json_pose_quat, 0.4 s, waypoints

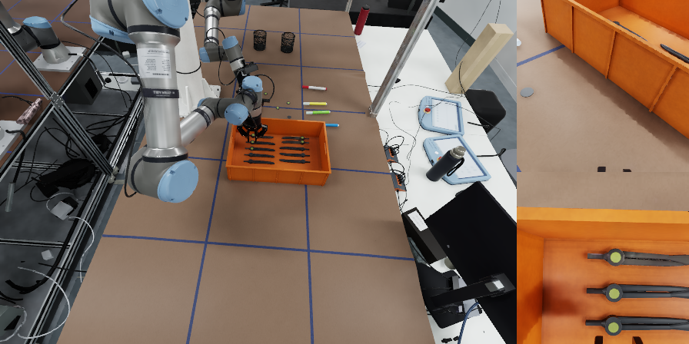R 343 -322 76, 0 -1 -100, 100 1 0, 31. L 328 -64 73, 41 -54 -73, -73 -68 9, 20. Camera 394 -1140 1009, -1 56 -83, 100 6 3
{"right": {"position": [0.343, -0.322, 0.076], "rotation": [0.003, 0.704, 0.710, -0.001], "gripper": 0.031}, "left": {"position": [0.328, -0.064, 0.073], "rotation": [0.183, 0.860, -0.356, 0.317], "gripper": 0.020}}

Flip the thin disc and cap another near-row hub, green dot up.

{"right": {"position": [0.357, -0.284, 0.225], "rotation": [-0.077, 0.700, 0.705, 0.081], "gripper": 0.030}, "left": {"position": [0.363, -0.030, 0.193], "rotation": [0.387, 0.838, -0.114, 0.369], "gripper": 0.000}}
